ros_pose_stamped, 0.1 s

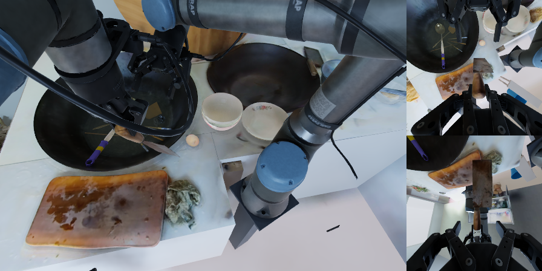R 272 -94 345, -59 66 -45, -75 -67 0, 87. L 194 -7 364, 5 -6 -100, -74 -67 0, 34. Camera -122 -1 716, 50 -30 -81, -52 -86 0
right_pose: {position: {x: 0.2720, y: -0.0940, z: 0.3447}, orientation: {x: -0.779, y: 0.347, z: 0.477, w: 0.214}}
right_gripper: {position: 0.0873}
left_pose: {position: {x: 0.1938, y: -0.0067, z: 0.3638}, orientation: {x: 0.913, y: -0.406, z: 0.038, w: 0.017}}
left_gripper: {position: 0.0336}

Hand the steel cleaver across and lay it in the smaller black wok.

right_pose: {position: {x: 0.2719, y: -0.0939, z: 0.3447}, orientation: {x: -0.779, y: 0.347, z: 0.477, w: 0.214}}
right_gripper: {position: 0.0844}
left_pose: {position: {x: 0.1941, y: -0.0070, z: 0.3640}, orientation: {x: 0.913, y: -0.406, z: 0.038, w: 0.017}}
left_gripper: {position: 0.0182}
